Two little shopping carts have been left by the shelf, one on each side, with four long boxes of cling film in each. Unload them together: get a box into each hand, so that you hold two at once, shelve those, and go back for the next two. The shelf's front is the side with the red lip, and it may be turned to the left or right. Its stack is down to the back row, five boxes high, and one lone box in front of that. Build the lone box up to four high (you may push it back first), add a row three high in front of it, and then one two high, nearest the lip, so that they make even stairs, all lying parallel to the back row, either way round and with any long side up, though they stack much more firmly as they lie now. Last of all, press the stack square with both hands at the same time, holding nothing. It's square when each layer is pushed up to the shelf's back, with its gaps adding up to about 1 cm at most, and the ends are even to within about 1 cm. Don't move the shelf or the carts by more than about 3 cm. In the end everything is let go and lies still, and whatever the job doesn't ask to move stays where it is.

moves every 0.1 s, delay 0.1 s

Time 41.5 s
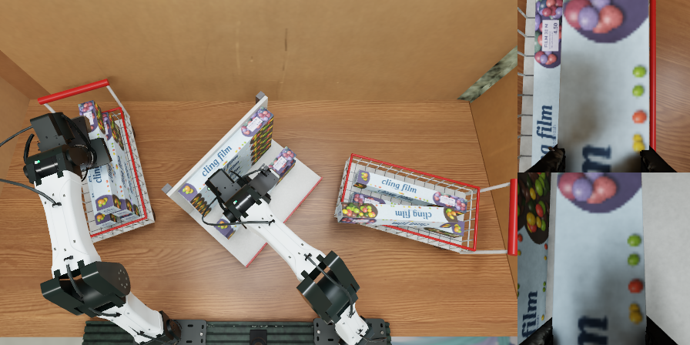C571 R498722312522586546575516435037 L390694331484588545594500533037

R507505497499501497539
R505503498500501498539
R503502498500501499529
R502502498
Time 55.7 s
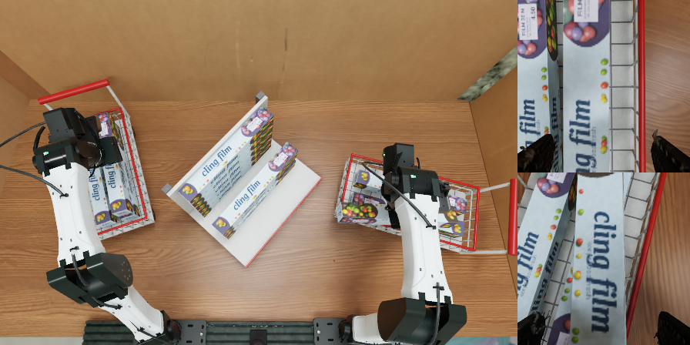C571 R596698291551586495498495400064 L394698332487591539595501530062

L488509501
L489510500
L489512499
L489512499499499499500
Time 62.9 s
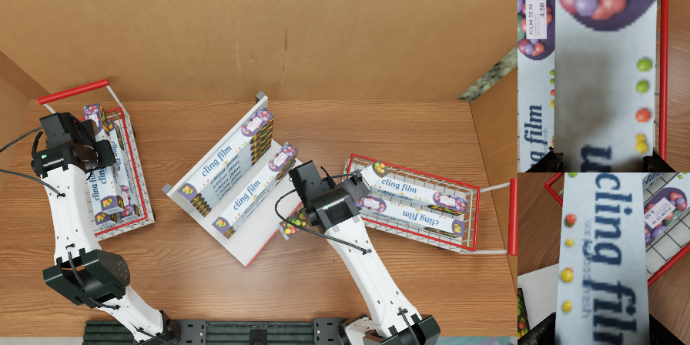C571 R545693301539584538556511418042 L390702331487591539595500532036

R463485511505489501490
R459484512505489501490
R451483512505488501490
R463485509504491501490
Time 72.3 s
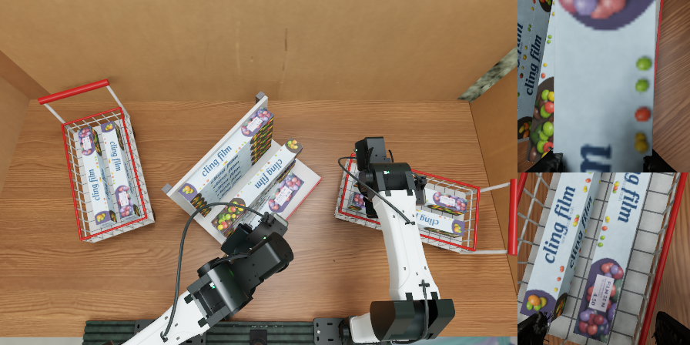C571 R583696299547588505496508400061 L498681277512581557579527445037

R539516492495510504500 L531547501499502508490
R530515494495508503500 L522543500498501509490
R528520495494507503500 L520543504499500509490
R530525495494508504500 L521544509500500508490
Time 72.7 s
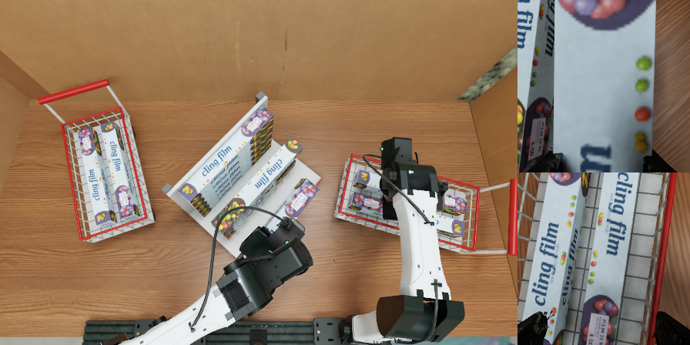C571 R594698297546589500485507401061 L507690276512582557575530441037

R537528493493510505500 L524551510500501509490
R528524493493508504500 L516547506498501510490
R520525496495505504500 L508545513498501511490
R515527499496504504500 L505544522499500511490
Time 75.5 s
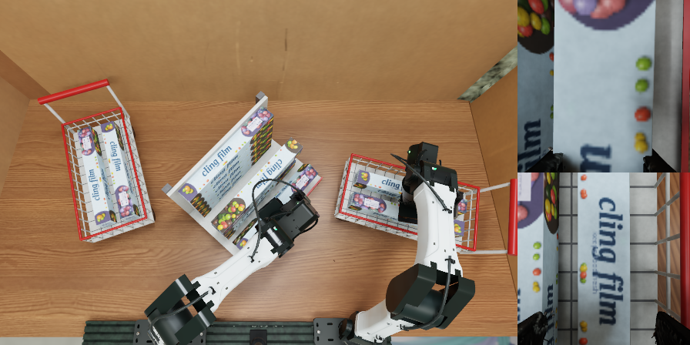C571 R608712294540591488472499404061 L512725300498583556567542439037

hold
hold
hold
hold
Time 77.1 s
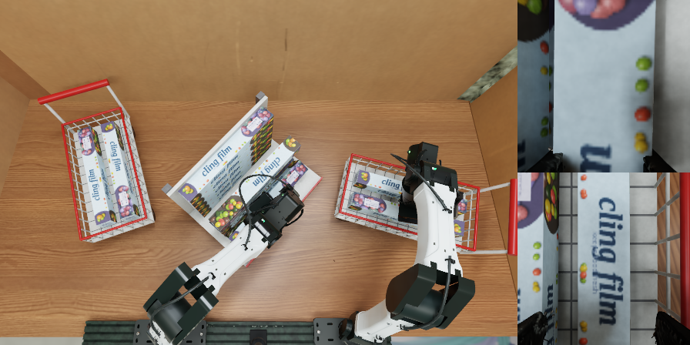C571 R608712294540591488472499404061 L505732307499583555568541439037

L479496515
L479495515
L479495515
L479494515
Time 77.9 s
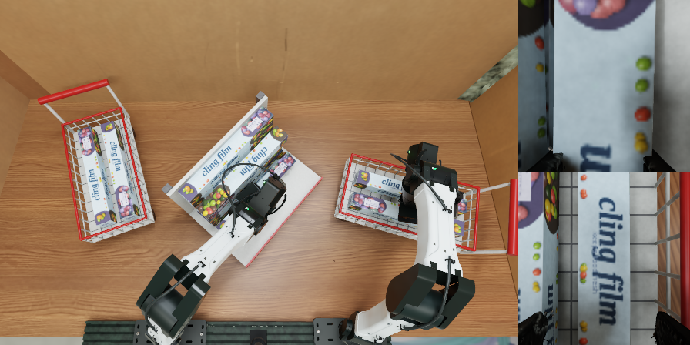C571 R608712294540591488472499404061 L497733314499584555567541438037

L498492500498498496490
L502492496495498493490
L506491493493499489490
L511490491491499487490
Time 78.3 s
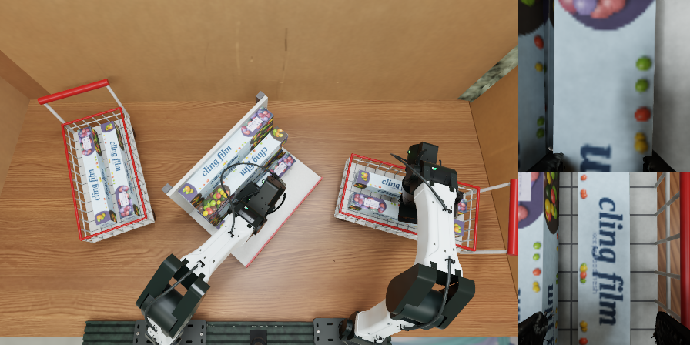C571 R608712294540591488472499404061 L497734314501585552569537438037

L515490488490499485490
L518491488490500485490
L519492487491501485490
L519492488492502486490
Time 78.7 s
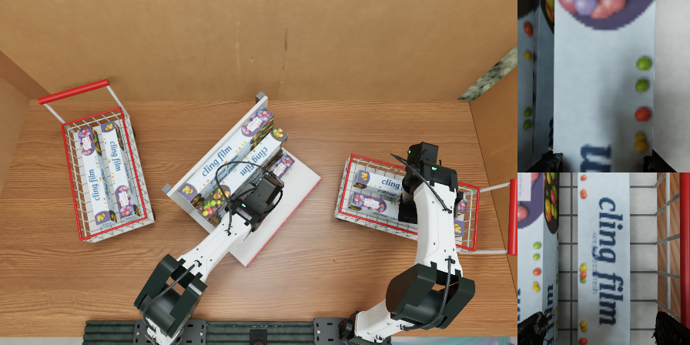C571 R608712294540591488472499404061 L498734312507589546575526439037

L519494488493503488490
L518496489494504490490
L517499489494504491490
L517502487493504491490
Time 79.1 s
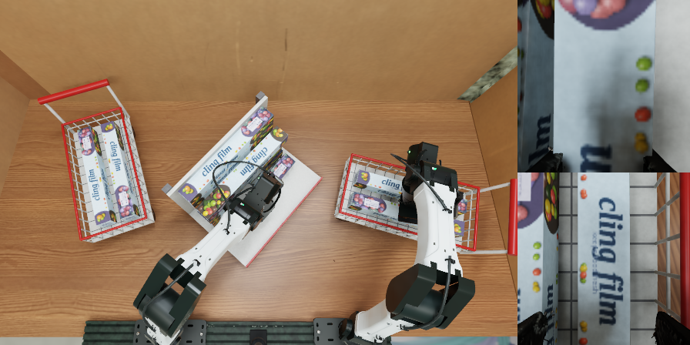C571 R608712294540591488472499404061 L499734311510589544576521439037

L517503487493504491490
L517503487493504491490
L517502487494504491490
L517502487494504492490
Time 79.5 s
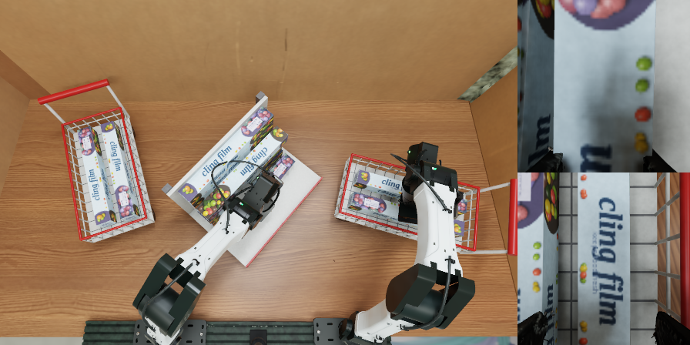C571 R608712294540591488472499404061 L499734311511590543576520439037

L516503487494504492490
L515502487494504493490
L514502488495503493490
L513502489495503494490
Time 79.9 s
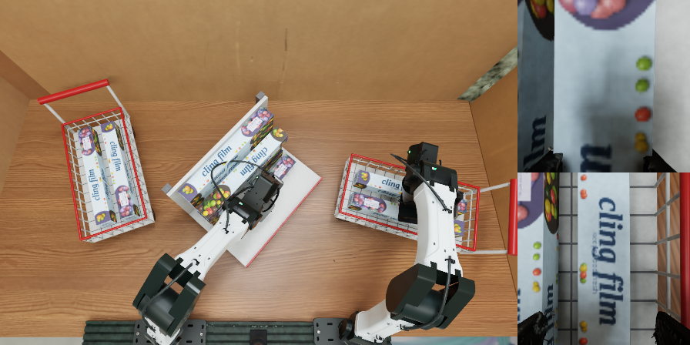C571 R608712294540591488472499404061 L499735311512590542576518438037

L513502489495503494490
L513502489495503494523
L513502489495503494523
L512502490495503495519
L508501493497502497500
L506500495
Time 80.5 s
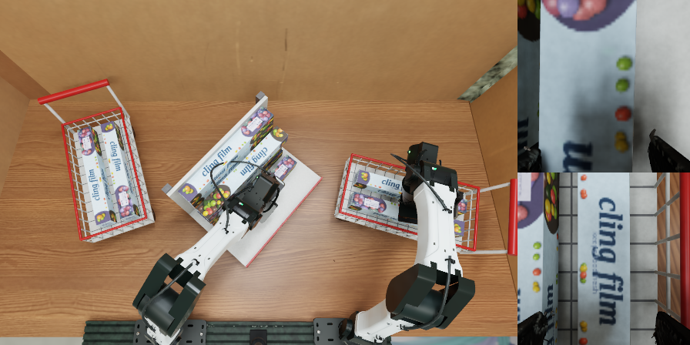C571 R608712294540591488472499404061 L502735309518591538576512436058

L503500496
L502497499
L501493501
L502485503
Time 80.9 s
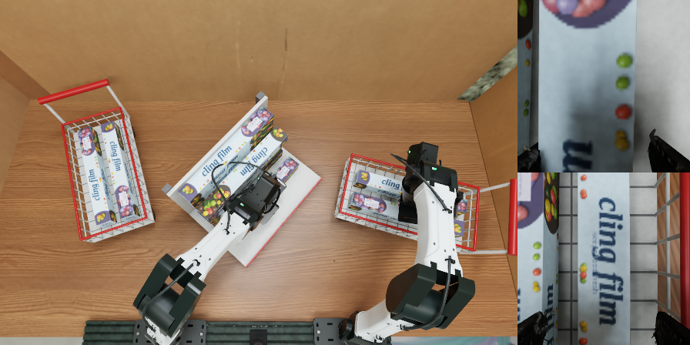C571 R608712294540591488472499404061 L502736307518592536575510435058

L503476506
L505460510504500498500
L506447513506500497500
L507443504508497496500
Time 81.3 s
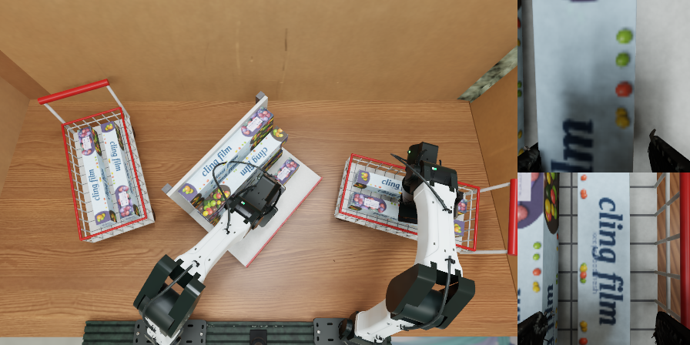C571 R608712294540591488472499404061 L501733304515594530575509434058

L507442495510493496500
L505450482509490497500
L502459475508487498500
L495470471507484499500
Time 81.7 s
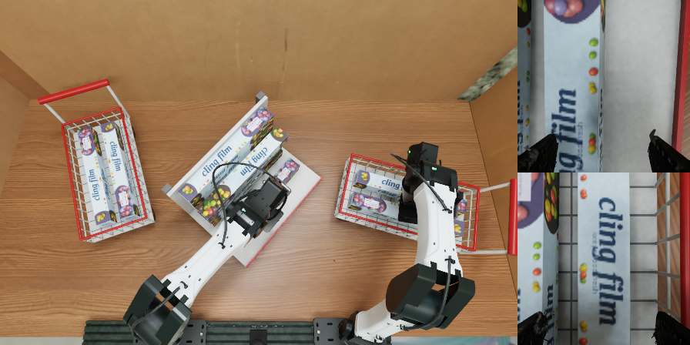C571 R608712294540591488472499404061 L505721298518593533577508436058

L490482481506486501500
L486483482505484501500
L481482478505483502500
L480478471506482501500
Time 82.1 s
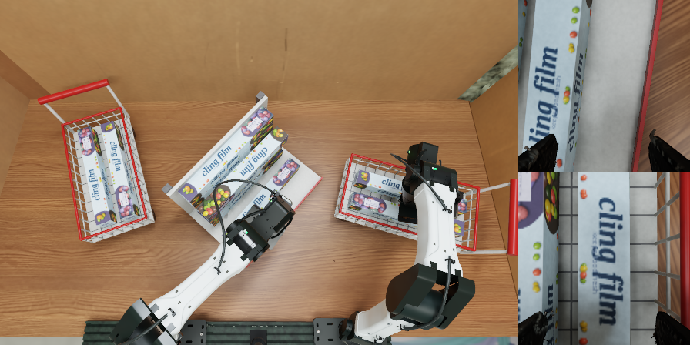C571 R608712294540591488472499404061 L504716285513593535584508446058

L485479483507485500500
L477478491507484500500
L466479492506483501500
L459477488506482501500
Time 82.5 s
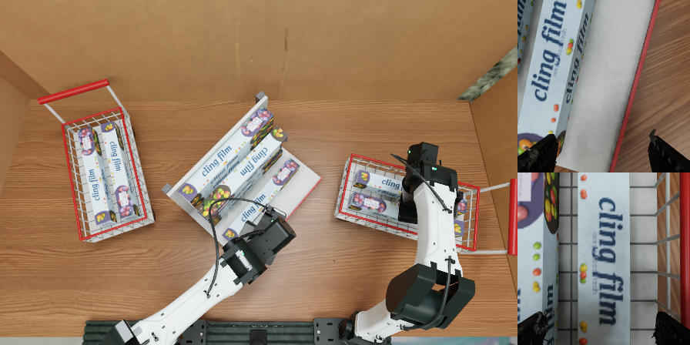C571 R608712294540591488472499404061 L498711277508593537590509457058

L470479495508486499500
L469480501508487499500
L461483502506488501500
L453481502505488502500
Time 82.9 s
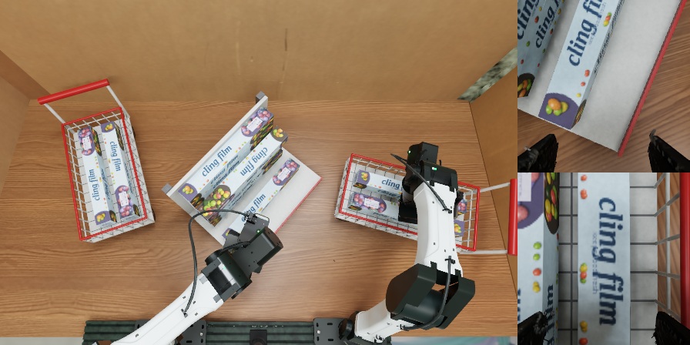C571 R608712294540591488472499404061 L490706272506592539594508467058

L461482507506489501500
L462484509506490501500
L457486509504490502500
L449485509504489502500
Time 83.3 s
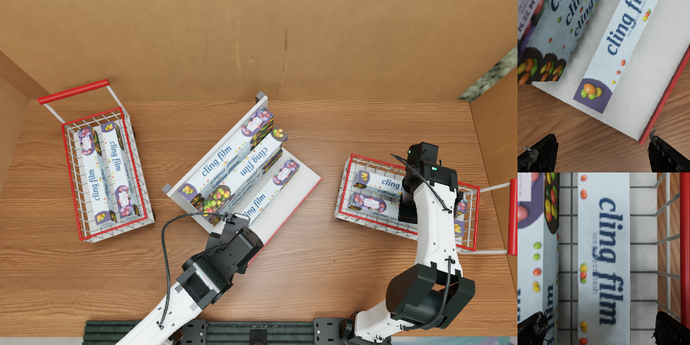C571 R608712294540591488472499404061 L478702273503591541597507478058

L462486508504493502500
L463489508503495502500
L459491509502495502500
L452489510502494502500
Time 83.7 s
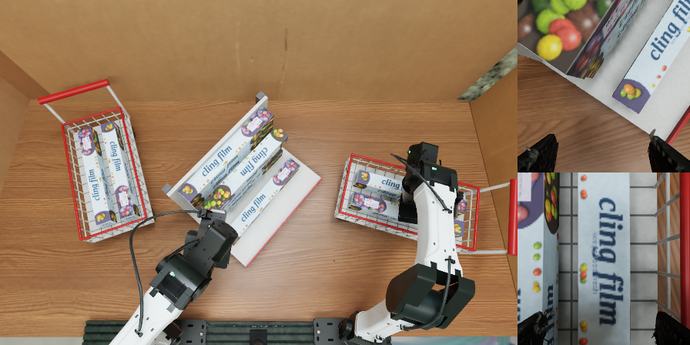C571 R608712294540591488472499404061 L467698276501590543599505488058

L463490506502497503500
L465492508502498503500
L461492511502497502500
L454491513502495502500
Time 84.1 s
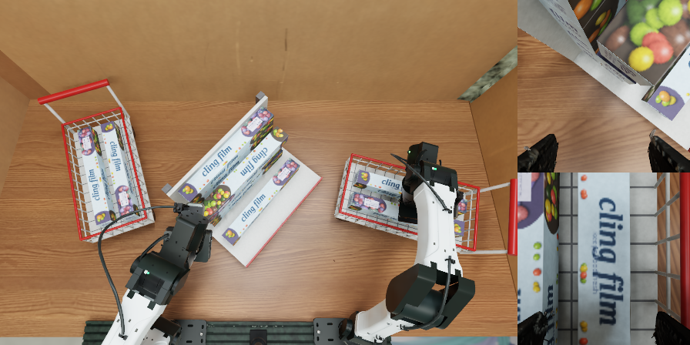C571 R608712294540591488472499404061 L457697278499590543600505494058

L466491510503498503500
L467490512503499502500
L462489516504498502500
L455487520504496502500
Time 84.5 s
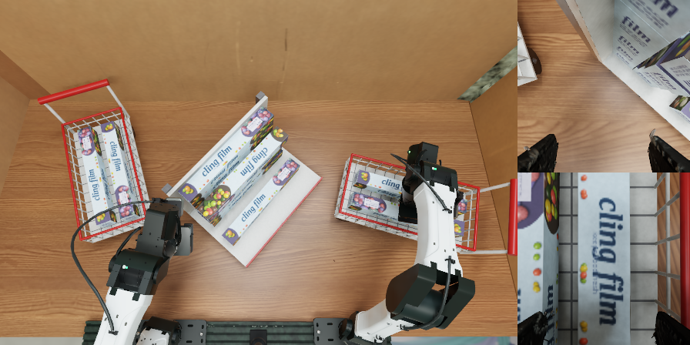C571 R608712294540591488472499404061 L443697281496591541600504502058

L467488519504498503500
L468487521504499503500
L464486524505498502500
L456486527505496502500
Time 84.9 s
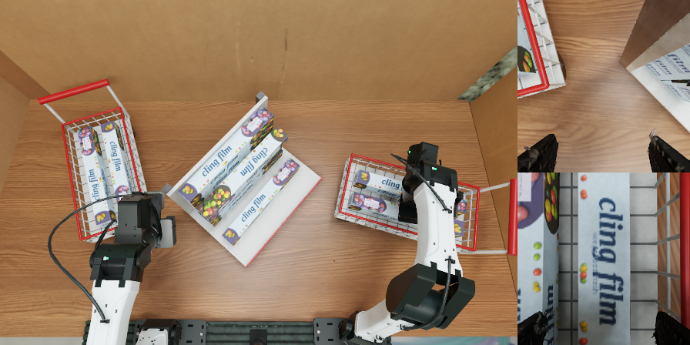C571 R608712294540591488472499404061 L433697285494592540600503507058

L466487522504498503500
L466489522504498503500
L461489524505498503500
L454489527504496503500
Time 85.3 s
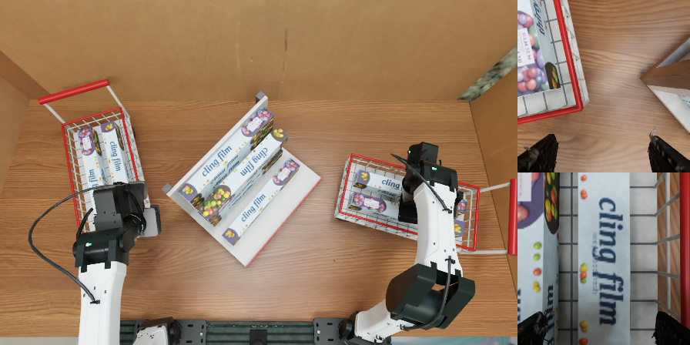C571 R608712294540591488472499404061 L423698291494592540599502512058

L464489521504497503500
L464490522504498504500
L460491524504497504500
L453492528504495504500
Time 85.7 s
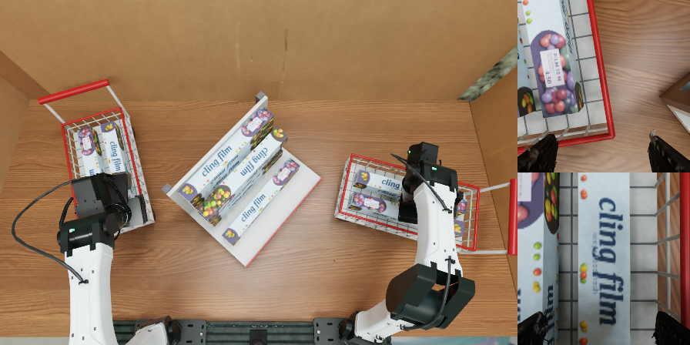C571 R608712294540591488472499404061 L414698297493592539599501517058

L463493521503497504500
L463493522503497504500
L459493525504496504500
L452496528504495503500
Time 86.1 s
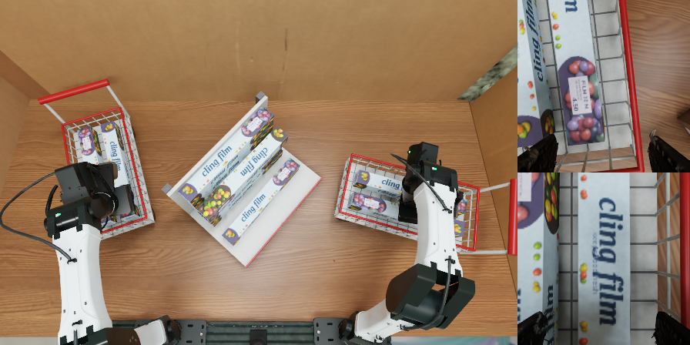C571 R608712294540591488472499404061 L405700304492592539598500521058

L461496520503496503500
L462496521503497504500
L460496525503496504500
L453499529503495504500
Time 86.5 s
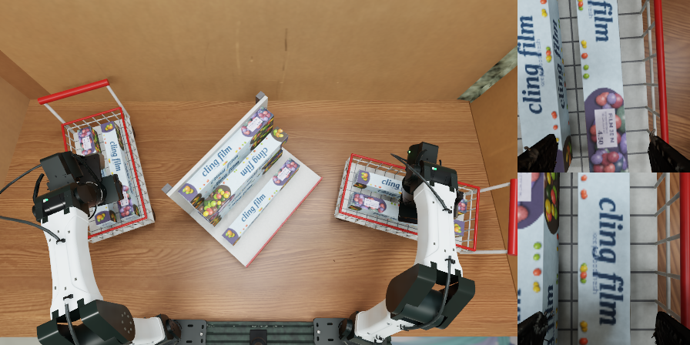C571 R608712294540591488472499404061 L396702311491592538597499526058

L461500521502496504500
L461501519502496504500
L461500521503496504500
L459501522503496504500
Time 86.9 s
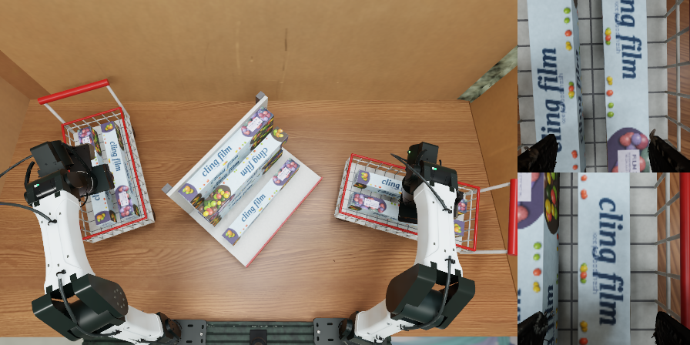C571 R608712294540591488472499404061 L388705317490592538596498529058

L462504518502496503500
L470499512502497504500
L474499509502497504500
L476499508502497504500
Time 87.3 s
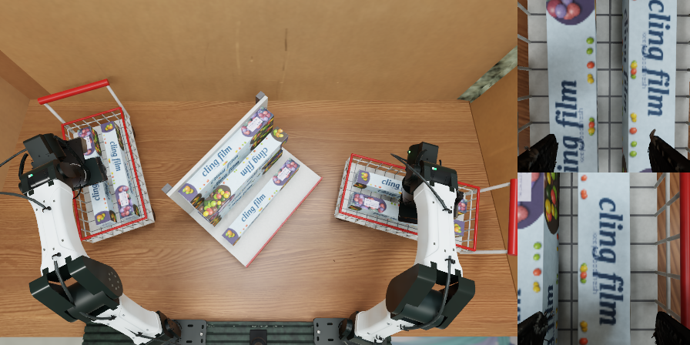C571 R608712294540591488472499404061 L382709322490592537595498532058

L475501508502497504500
L475502507502497504500
L476500506502497504500
L476499506502497504500
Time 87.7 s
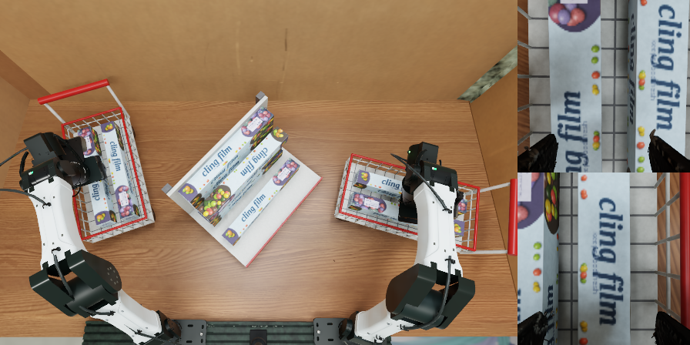C571 R608712294540591488472499404061 L380712324490593537595498532058

L476498506502497504500
L476499506503497504500
L478498505503497504500
L480496504502497504500
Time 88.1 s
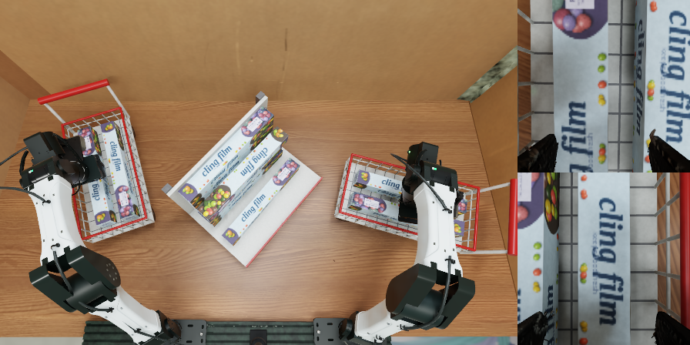C571 R608712294540591488472499404061 L378714325489592537594498533058

L482495502502498504500
L482495502502498504500
L483494502502498504500
L483494502502498504500
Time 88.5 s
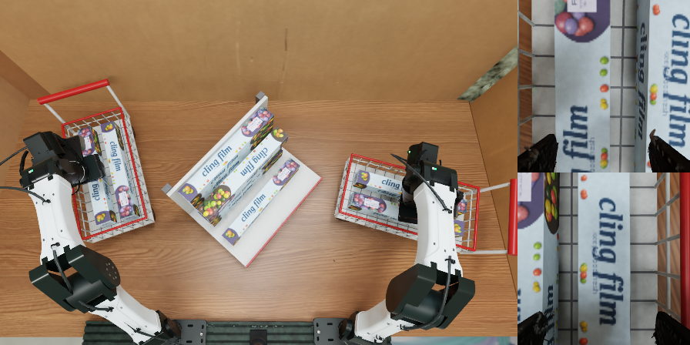C571 R608712294540591488472499404061 L377714326489592537594498533058

L485495501501498503500
L490497500
L494499500
L498500499
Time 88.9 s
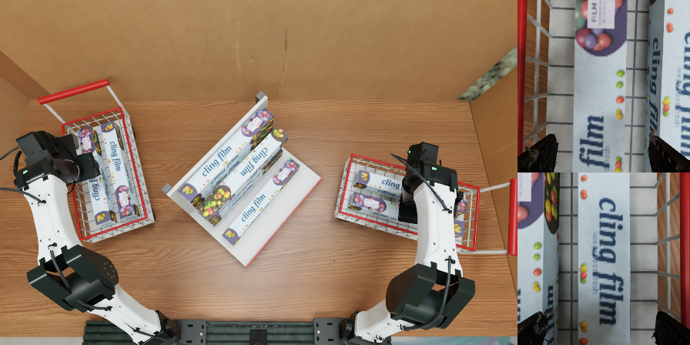C571 R608712294540591488472499404061 L374712327487591539594499535058

hold
hold
hold
hold
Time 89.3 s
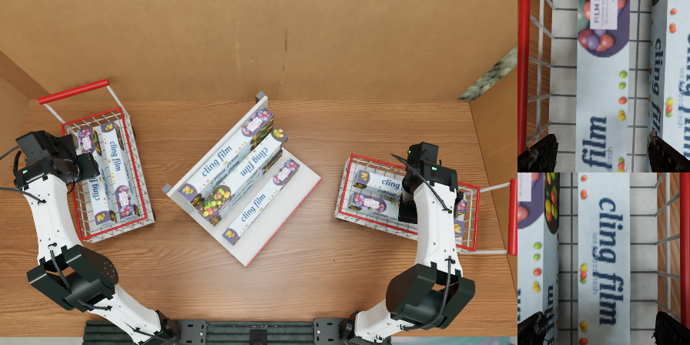C571 R608712294540591488472499404061 L374712326486591539594499535058

R500507500 L500507499
R500514499 L499514499
R500526498 L499527499
R498536494 L502542494497500498500
R498537493 L505547491496500497500
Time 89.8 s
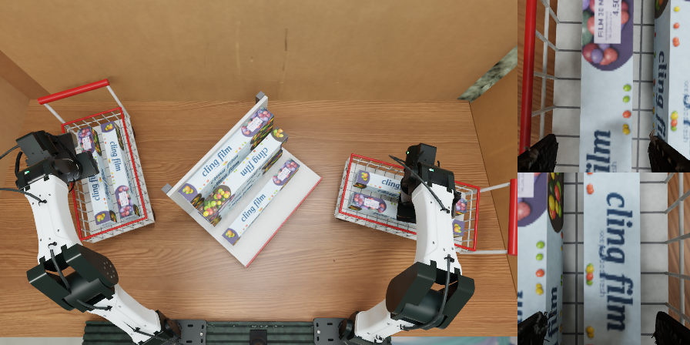C571 R608717296541591490472502404061 L372715328484589542594501535058

R498537492497500501500 L506545491496500497500
R498528493496500501500 L506532491496500497500
R498520492495500501500 L505521492496500498500
R499514493496500501500 L505513493497500498500
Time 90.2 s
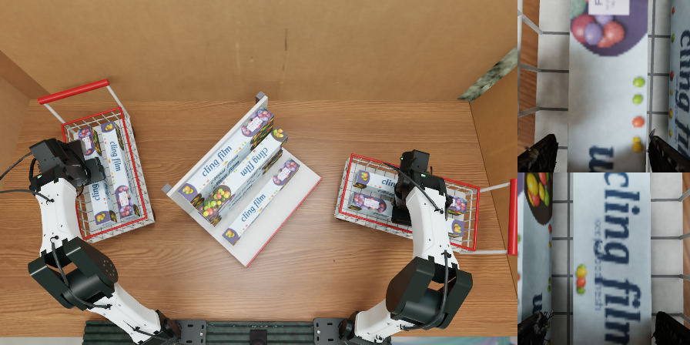C571 R608722295541591491472503404061 L372724328485590540594500534058

R498514493496500501500 L505511493
R498514494496500501500 L505512494
R499513494496500501500 L505511494
R499511495496500501460 L504509495499500499460
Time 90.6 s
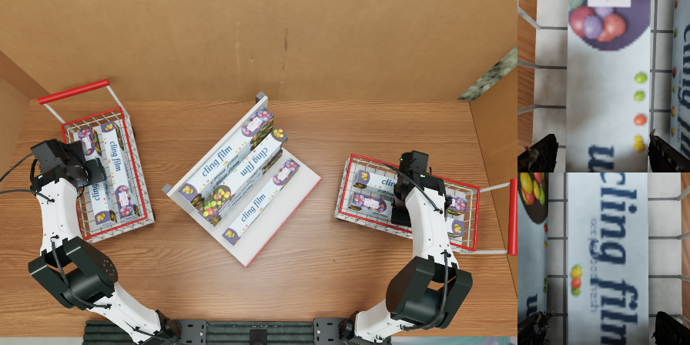C571 R608724294541591490472502404061 L373725327485591539594500535058

R499509497497500501460 L502505497499500499460
R500505499499500501461 L502503497499500499461
R500504499499500501465 L501502498499500500464
R499504499499500501465 L501502498500500500464
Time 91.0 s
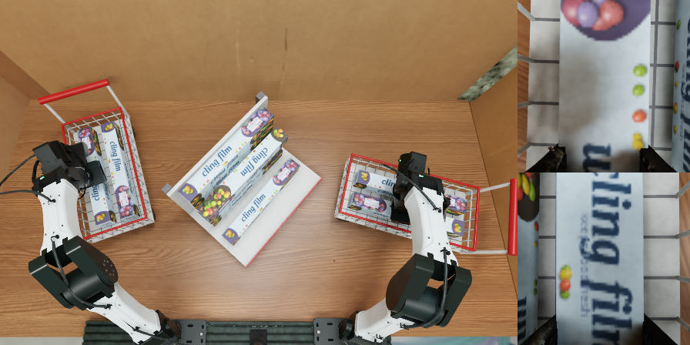C571 R608725294540591489472500404037 L373726327486591539594500534037

R499504499499500501465 L501502498500500500464
R500501500 L501499499
R501497501 L500495500
R501490502 L500488501
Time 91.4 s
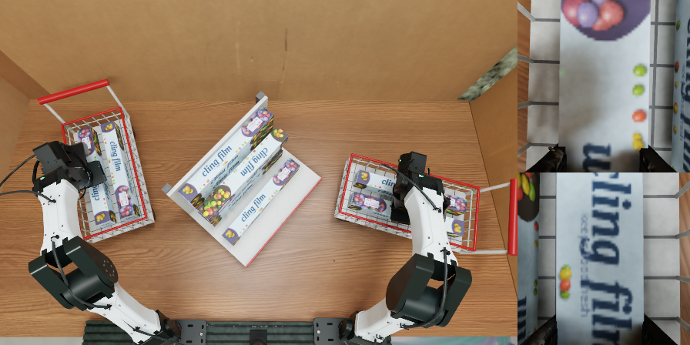C571 R608725294540591489472500404037 L373726327486591539594500534037

R501482503 L500480501
R498464504501500500490 L499466501
R496445508505500499490 L498454501
R492433513511497498490 L497440504504500502490
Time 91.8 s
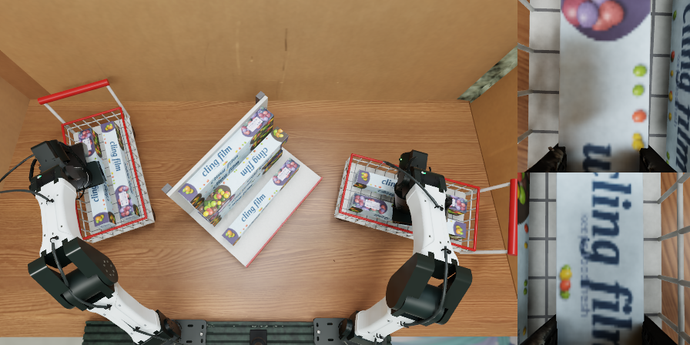C571 R608719292539591483472494404037 L375723324489593534594499535037

R488427513515495497490 L494429507506500504490
R477432510516490498490 L491431512509500505490
R468437510516484499490 L491442512509500506490
R467450507513483500490 L494458508507500504490
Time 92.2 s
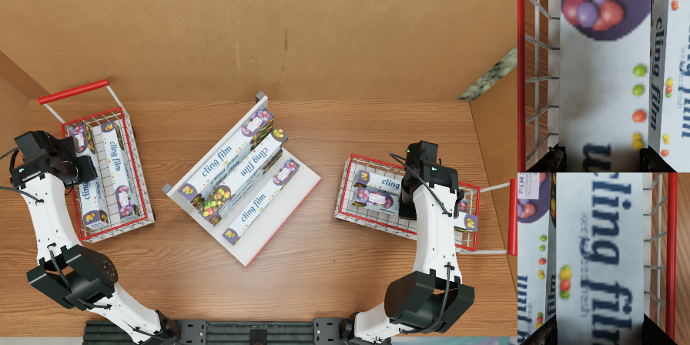C571 R603704294542591494478503402037 L375709324489593534594499535037

R464458505510481501490 L495469507505500504490
R460462504509480502490 L495475508505500503490
R462467502508481502490 L495479508505500503490
R459471500507481502490 L495482507505500503490
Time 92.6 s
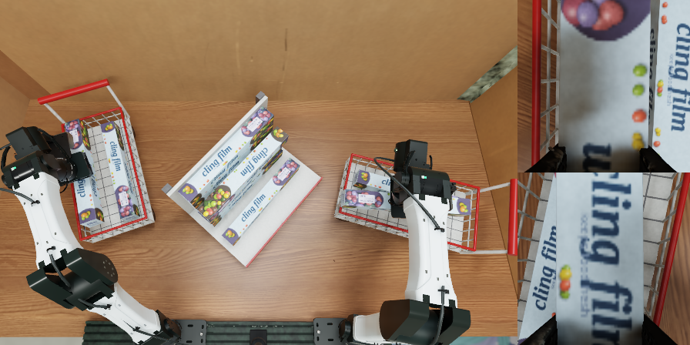C571 R593696297541591508497510401037 L374706324488593535594499535037

R456474499506481502490 L495482507505500503490
R453477498505481502490 L496482507505500503490
R451480498505482503490 L496483506505500503490
R452482497505483502490 L497488504503500502490
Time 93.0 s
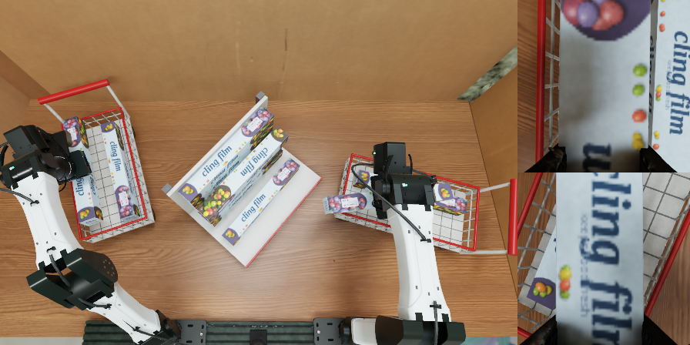C571 R580693299538591517516512402037 L374704325487592537594499535037

R451483497505483502490 L498492502
R462484497505487502490 L499493501
R463485497505488502490
R460486498505488502490
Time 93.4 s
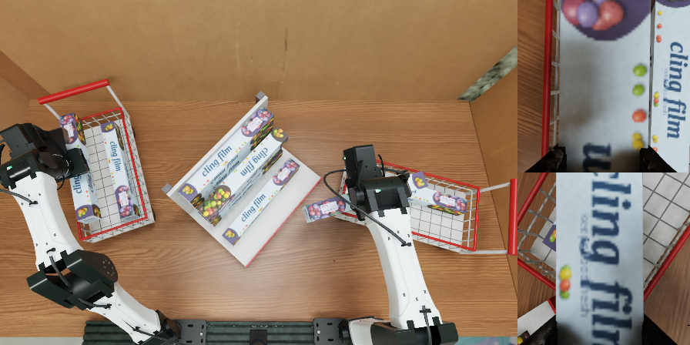C571 R567692300535591523530512405037 L373702326486591538594500535037

R454487499506486502490
R464487499506490502490
R464489500505491503490
R461492501505491503490
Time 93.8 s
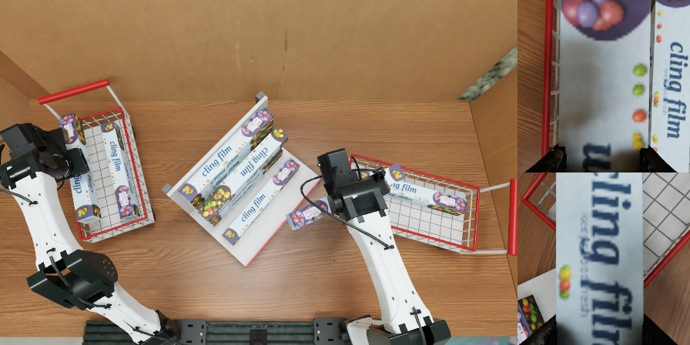C571 R555692300531591528543513411037 L373702326486591538594500535037

R454494503505489503490
R463494504505492502490
R464495505504492502490
R460495506505492503490
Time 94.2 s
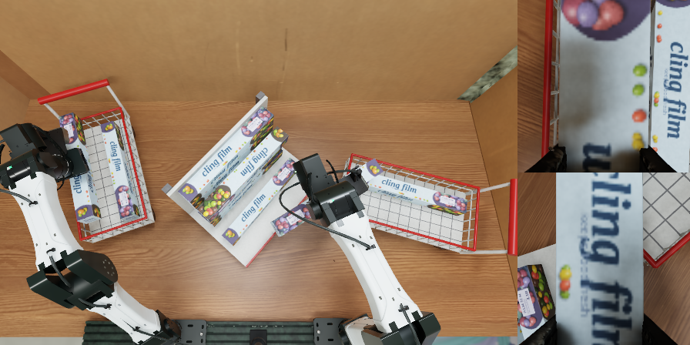C571 R543695301528591531553513416037 L373702326486591538594500535037

R454495507506491503490
R462492507506493503490
R463493507507494503490
R461494508507493504490
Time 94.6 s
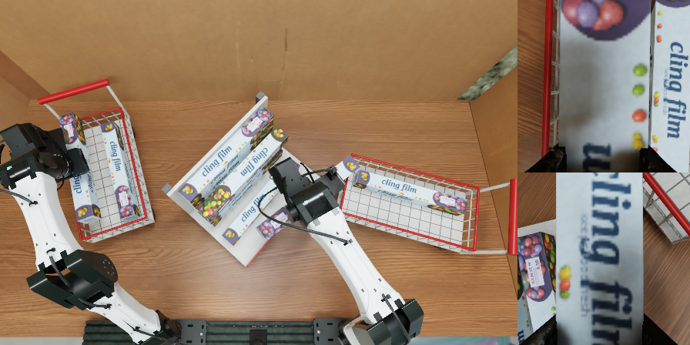C571 R532699302525591534561513422037 L373702326486591538594500535037

R455497508506492503490
R464495506505494503490
R464497507506494503490
R464498508506494504490
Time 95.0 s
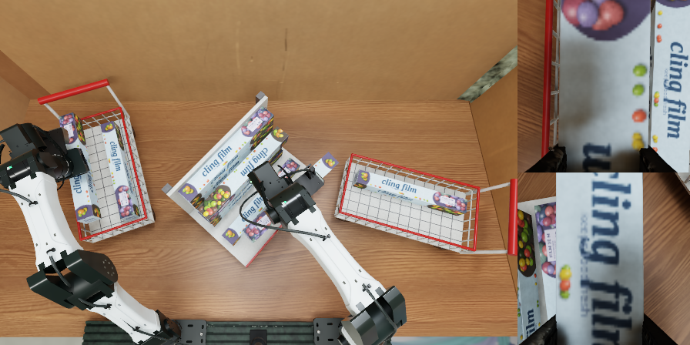C571 R520704304521591537568513428037 L373702326486591538594500535037

R462500508506494504490
R466500506505494503490
R475493505505496503490
R480492505505497504490
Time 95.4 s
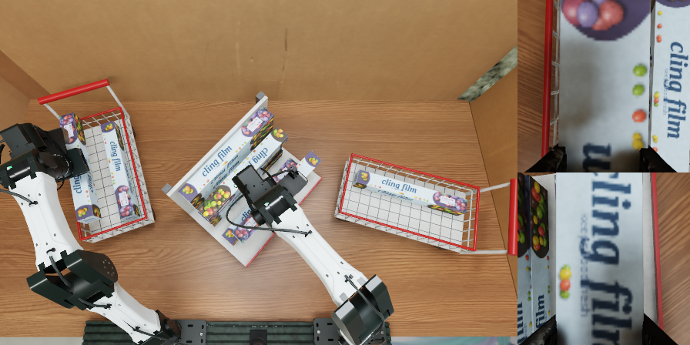C571 R512709305519590538572514432037 L373702326486591538594500535037

R482491506505498504490
R482493505505498503490
R483495504504498503490
R484494504504498503490
